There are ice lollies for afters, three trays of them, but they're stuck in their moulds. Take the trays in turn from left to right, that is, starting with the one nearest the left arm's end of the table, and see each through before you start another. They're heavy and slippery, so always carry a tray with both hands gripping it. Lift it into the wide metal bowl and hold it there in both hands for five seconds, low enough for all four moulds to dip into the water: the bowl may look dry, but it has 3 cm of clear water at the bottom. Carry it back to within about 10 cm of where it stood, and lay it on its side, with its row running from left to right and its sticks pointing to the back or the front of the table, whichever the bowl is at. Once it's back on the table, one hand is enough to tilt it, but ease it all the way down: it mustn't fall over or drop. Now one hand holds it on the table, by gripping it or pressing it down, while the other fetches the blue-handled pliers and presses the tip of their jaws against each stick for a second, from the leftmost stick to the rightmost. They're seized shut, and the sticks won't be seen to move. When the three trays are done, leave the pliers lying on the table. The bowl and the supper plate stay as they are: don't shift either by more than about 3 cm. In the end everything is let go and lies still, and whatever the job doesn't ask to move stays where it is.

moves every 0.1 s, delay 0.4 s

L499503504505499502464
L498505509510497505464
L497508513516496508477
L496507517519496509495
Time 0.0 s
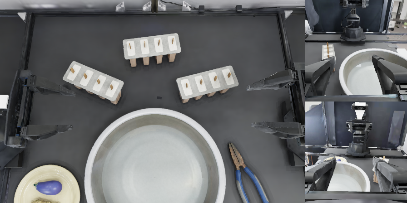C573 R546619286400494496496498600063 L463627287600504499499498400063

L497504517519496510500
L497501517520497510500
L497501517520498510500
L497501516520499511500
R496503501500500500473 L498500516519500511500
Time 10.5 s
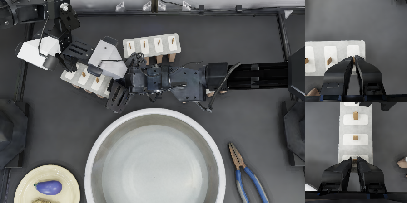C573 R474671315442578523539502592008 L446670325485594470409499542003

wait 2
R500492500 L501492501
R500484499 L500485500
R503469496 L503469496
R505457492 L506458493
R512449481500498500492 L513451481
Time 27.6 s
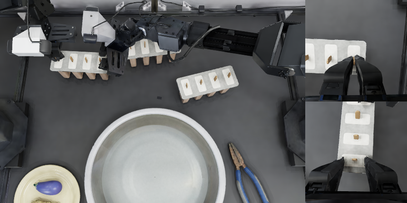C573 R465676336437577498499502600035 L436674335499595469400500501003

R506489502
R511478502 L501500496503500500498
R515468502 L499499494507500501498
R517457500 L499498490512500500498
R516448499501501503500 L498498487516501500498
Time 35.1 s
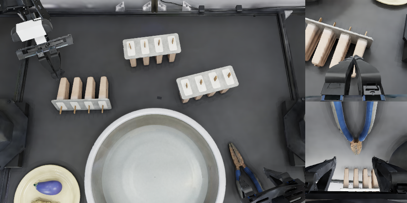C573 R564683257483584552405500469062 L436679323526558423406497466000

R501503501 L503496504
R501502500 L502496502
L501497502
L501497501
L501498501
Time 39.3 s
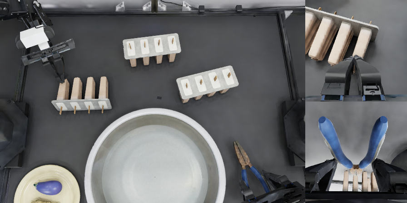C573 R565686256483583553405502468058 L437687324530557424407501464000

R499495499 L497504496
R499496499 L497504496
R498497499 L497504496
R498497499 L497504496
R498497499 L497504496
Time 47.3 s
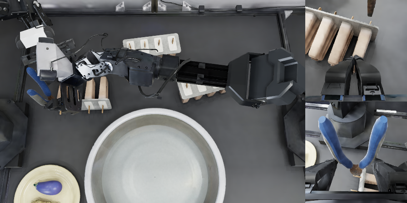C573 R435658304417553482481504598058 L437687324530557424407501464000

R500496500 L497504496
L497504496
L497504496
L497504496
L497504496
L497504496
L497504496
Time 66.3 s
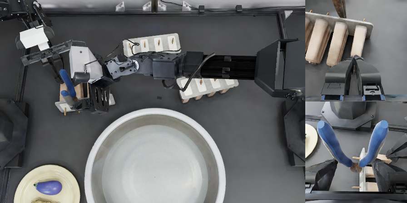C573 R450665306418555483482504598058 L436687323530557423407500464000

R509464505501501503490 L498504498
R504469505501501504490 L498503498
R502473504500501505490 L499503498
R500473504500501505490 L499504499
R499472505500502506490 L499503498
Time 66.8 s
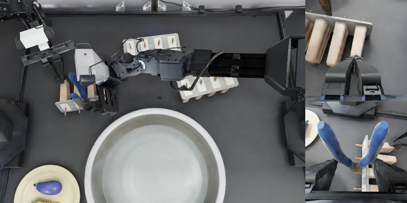C573 R457666305424563482480504598058 L436687323530557423407500464000

R497469506500502506490 L499503499
R497469506501502506490 L499503498
R496469505501501506490 L499503499
R496468506500501506490 L499503499
R496472503500501506490 L499503498
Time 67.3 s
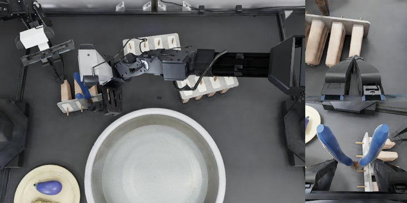C573 R459667305425564482480504598058 L436687323530557423407500464000

R496482501500501504490 L499503498
R496494499 L499503499
R497502499 L499503499
R497505498 L499503499
R498509498 L499503498
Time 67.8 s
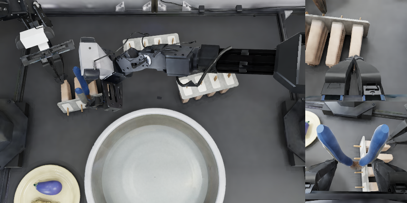C573 R459662307423562483482504598058 L436687323530557423407500464000

R499510498 L499503498
R500511498 L499503499
R501512497 L499503499
R501513497 L499503499
R501511498 L499503498
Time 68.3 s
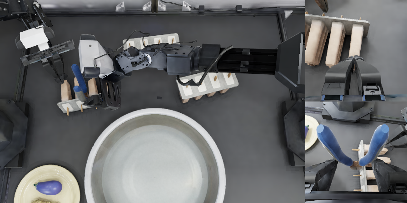C573 R458660307421560484482503598058 L436687323530557423407500464000

R500509499 L499503498
R500506499 L499503499
R500504499 L499503499
L499503499
L499503498
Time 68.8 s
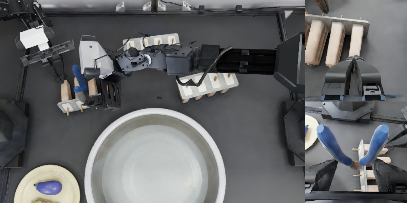C573 R458662307421560484482503598058 L436687323530557423407500464000

L499503498
L499503499
L499503499
L499503499
R503498500 L499503499
R507495501 L499503498
R509493502 L499503498
R509488503 L499503499
R507483505501500503490 L499503499
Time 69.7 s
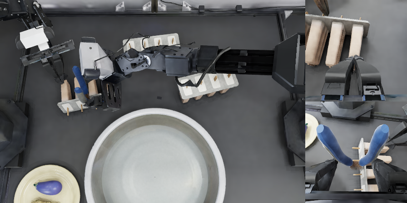C573 R458663307422560484482503598058 L436687323530557423407500464000

R504487504 L499503499
R502492505 L499503498
R501494506 L499503498
R501496506 L499503499
R501495506 L499503499
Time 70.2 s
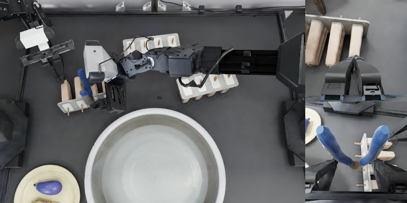C573 R461665306423562483481504598058 L436687323530557423407500464000

R501494506 L499503499
R501494506 L499503498
R501494506 L499503498
R501493506 L499503498
R501493506 L499503499
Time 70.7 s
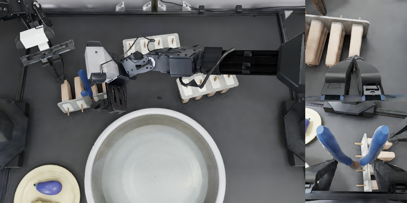C573 R461665306423561483480503598058 L436687323530557423407500464000

R501495506 L499503499
R501495505 L499503499
R501495504 L499503498
R500495502 L499503498
R500497499 L499503499
R499498496 L499503499
R499498496 L499503498
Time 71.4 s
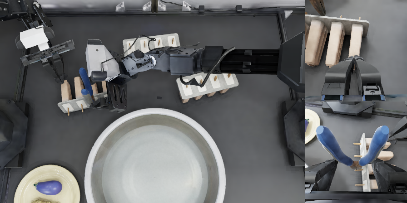C573 R461665307422561483481503598058 L436687323530557423407500464000

R499498498 L499503498
R499499498 L499503498
R499499498 L499503499
R499499498 L499503498
R499499498 L499503499
L499503499
L499503499
L499503498
L499503498
L499503499
L499503498
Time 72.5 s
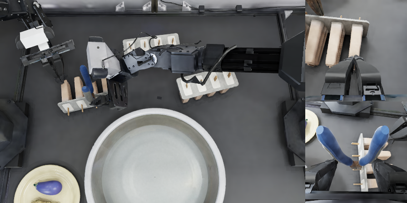C573 R462664308422561484482503598058 L436687323530557423407500464000

L499503499
R501502501 L499503499
R501504502 L499503498
R501505502 L499503498
R502507502 L499503499
R504511502 L499503499
R505512502 L499503498
R505511502 L499503498
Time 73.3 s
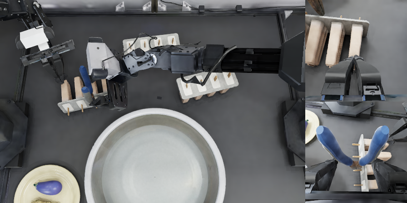C573 R461664308422560484481502598058 L436687323530557423407500464000

R504509502 L499503499
R504508502 L499503499
R503508502 L499503499
R504508502 L499503498
R504509502 L499503498
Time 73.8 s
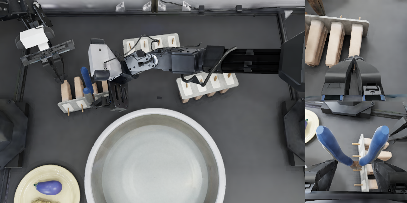C573 R462665308421559484481502598058 L436687323530557423407500464000

R503508502 L499503498
R503507501 L499503499
R502506500 L499503499
R501504501 L499503499
R500503501 L499503498
R500503501 L499503498
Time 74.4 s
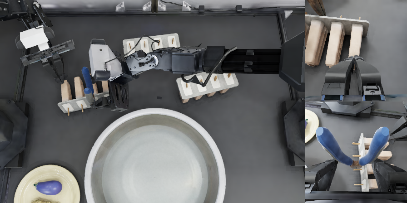C573 R462665308421559484482502598058 L436687323530557423407500464000

R500502501 L499503499
R500502501 L499503499
R500502501 L499503498
R500502501 L499503498
R500502501 L499503499
R500502501 L499503499
L499503499
L499503499
L499503498
L499503498
R499494501 L499503499
R499488500 L499503499
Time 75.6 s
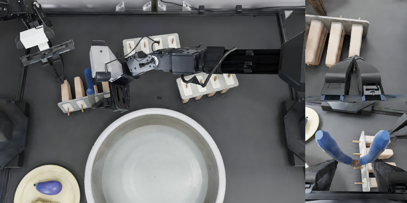C573 R462667307422560483481503598058 L436687323530557423407500464000

R498480500 L499503499
R497473500 L499503498
R496468500 L499503498
R496465501501500504490 L499503499
R496466500501500505490 L499503499
R495469500501500505490 L499503499
R495472499501500505490 L499503498
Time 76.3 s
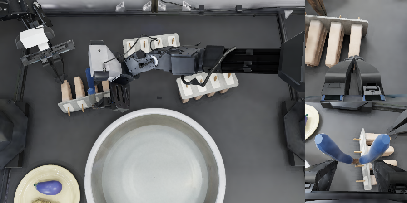C573 R463667307424563483482504598058 L436687323530557423407500464000

R495474498501500505490 L499503498
R495474498501499505490 L499503499
R495474498501499505490 L499503499
R495475498501500505490 L499503499
R496479498501500504490 L499503498
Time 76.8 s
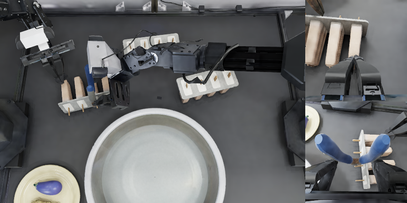C573 R463664308425564483482504598058 L436687323530557423407500464000

R497488498 L499503498
R498495499 L499503499
R499499499 L499503499
R500500498 L499503498
L499503498
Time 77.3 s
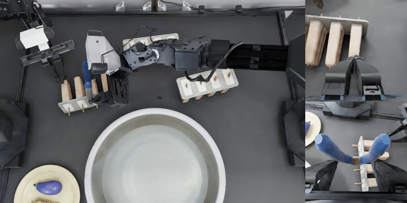C573 R463659308422561484482503598058 L436687323530557423407500464000

L499503499
L499503498
L499503499
L499503499
L499503498
L499503498
L499503499
L499503499
L499503498
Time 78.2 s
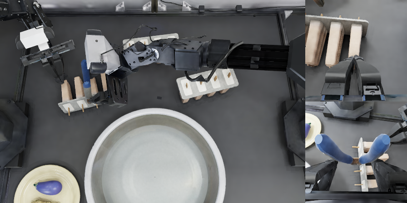C573 R462658308422561484482503598058 L436687323530557423407500464000

R499502501500500498490 L499503498
R499504501501500496490 L499503499
R497504502502500492490 L499503499
R496507501502500489490 L499503499
R495515500503499487490 L499503498
R496522501503499485490 L499503498
R498524501502499489490 L499503499
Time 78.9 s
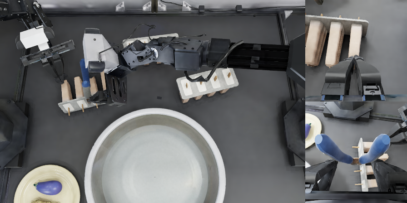C573 R462656308423562484482503598058 L436687323530557423407500464000

R499523501501499494490 L499503498
R499523501501499497490 L499503498
R499522501 L499503499
R500524502 L499503499
R501523500 L499503498
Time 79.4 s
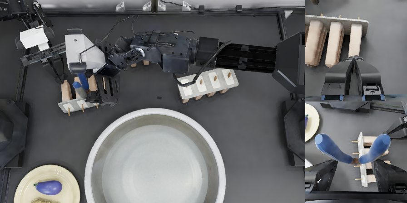C573 R461657308433573486482503598058 L436687323530557423407500464000

R502521499499500497490 L499503498
R502520499499500497490 L499503498
R502520499499500497490 L499503499
R502520500499500497490 L499503499
R503520500500500496490 L499503499
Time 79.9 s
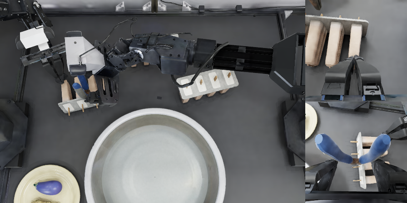C573 R460659309432572486482502598058 L436687323530557423407500464000

R503516500500500497490 L499503499
R502508501 L499503498
R501504500 L499503498
L499503498
L499503499
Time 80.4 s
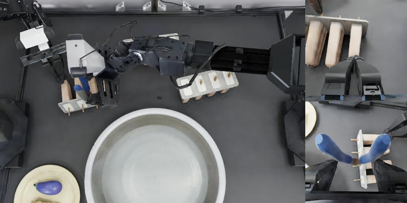C573 R460662308434574486482503598058 L436687323530557423407500464000

L499503499
L499503499
L499503499
L499503498
L499503498
L499503499
R500502499 L499503499
R501505499 L499503499
R501506500 L499503498
R501506500 L499503498
R502506499 L499503499
R504508499 L499503499
R504508499 L499503499
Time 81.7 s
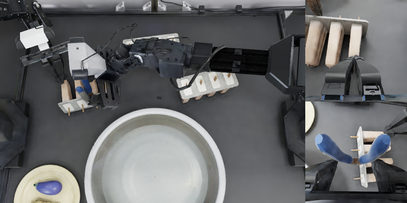C573 R461665308434574486482502598058 L436687323530557423407500464000

R504508499 L499503498
R504507499 L499503498
R504507500 L499503498
R503505500 L499503499
R503505501 L499503498
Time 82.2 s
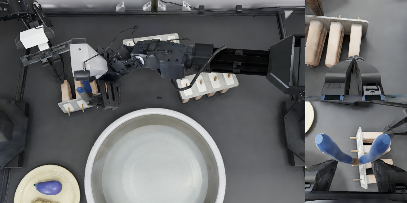C573 R461665309433573487483502598058 L436687323530557423407500464000

R502503502 L499503499
R501502502 L499503498
R501500502 L499503499
L499503498
L499503498
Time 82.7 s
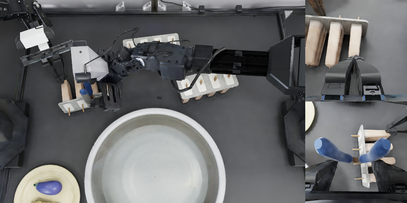C573 R461667308434574486482503598058 L436687323530557423407500464000

L499503499
L499503499
L499503499
L499503499
L499503498
L499503498
L499503499
R499492500 L499503499
R498487500 L499503499
R498480500 L499503498
R496473501 L499503498
R496470501 L499503499
R495469501500500503490 L499503499
R495470501500500504490 L499503498
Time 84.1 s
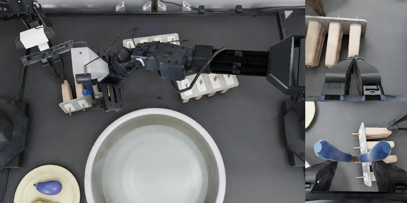C573 R462667307436575486482503598058 L436687323530557423407500464000

R495472502501501505490 L499503498
R495475502501501505490 L499503498
R495476502501501505490 L499503498
R495477501500501505490 L499503498
R495477501500501505490 L499503498
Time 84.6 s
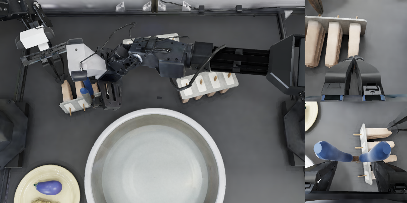C573 R463664307438577485481504598058 L436687323530557423407500464000

R495477501500501505490 L499503498
R496481501500500504490 L499503498
R497489501 L499503498
R499496501 L499503498
L499503498
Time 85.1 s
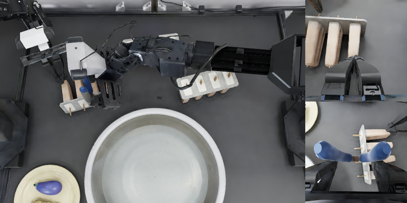C573 R462662307437576485481504598058 L436687323530557423407500464000

L499503498
L499503498
L499503498
L499503499
L499503498
R500502501501500496490 L499503498
R500503503501500492490 L499503498
R500509504501500491490 L499503498
R500520503501500490490 L499503498
R500525502501501493490 L499503498
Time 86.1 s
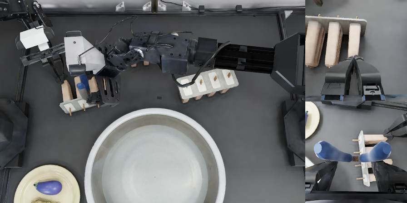C573 R461658308435575485481503598058 L436687323530557423407500464000

R500524501500501495490 L499503498
R500523500500500497490 L499503498
R500524499500500497490 L499503498
R501524498 L499503498
R502525499499500496490 L499503498
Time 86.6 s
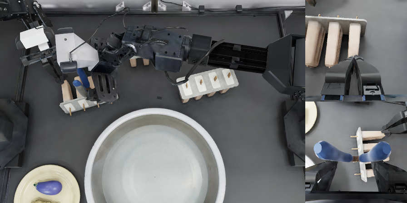C573 R461657309441580487482503598058 L436687323530557423407500464000

R503524498499500496490 L499503498
R503522498499500496490 L499503498
R503520498500500496490 L499503498
R502519498500500496490 L499503498
R503520498499500496490 L499503498
